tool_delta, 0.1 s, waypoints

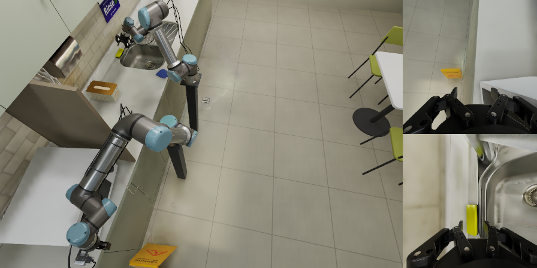R -751 1211 1614, -52 85 10, 83 53 -16, 58. L -520 1119 -18, -19 97 -15, -98 -17 13, 88. Camera 1293, 0 87 49, 100 0 0

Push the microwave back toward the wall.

R500500500499501500499 L501499499500500500501
